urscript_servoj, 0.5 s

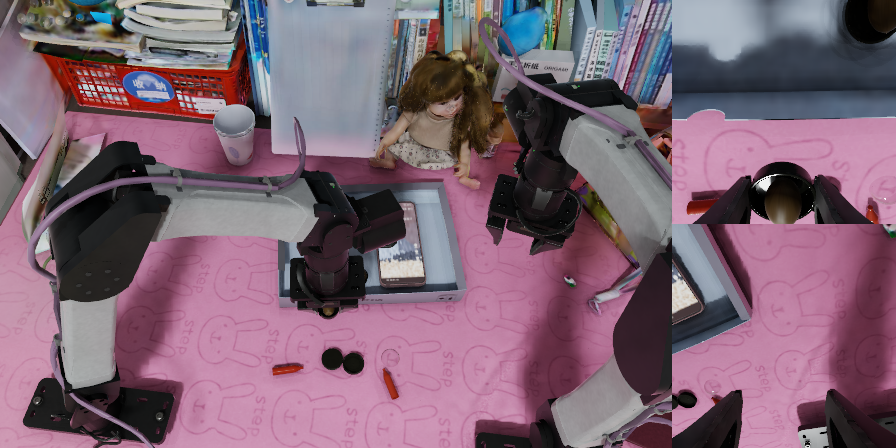R joints 16 88 80 -82 0 29, 251 -239 182, 0 0 -100, -22 -97 0, 43. L joints -59 109 78 -58 0 -68, 181 12 65, 0 -1 -100, 16 -99 1, 32. Camera -213 -49 834, 58 7 -81, 12 -99 0
servoj([0.2732, 1.5367, 1.3926, -1.4326, -0.0060, 0.5002]) # right
rq_move(131) # right
servoj([-1.0251, 1.9064, 1.3548, -1.0105, 0.0017, -1.1851]) # left
rq_move(165) # left

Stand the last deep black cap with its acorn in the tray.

rq_move(129) # right
servoj([-0.9251, 1.9168, 1.4630, -1.1199, -0.0025, -0.4311]) # left
rq_move(197) # left
